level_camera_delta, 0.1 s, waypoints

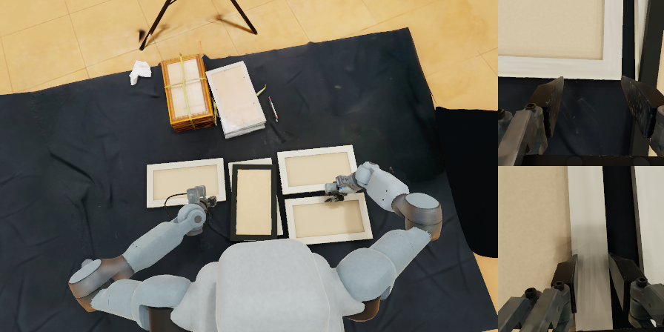R 340 1471 308, -39 91 -13, -8 10 99, 28. L -202 1356 287, 5 91 42, 99 -11 12, 51. Camera 1495, -2 95 31, 100 2 0

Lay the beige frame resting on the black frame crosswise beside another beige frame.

R497499500500500500472 L500500500499499500501
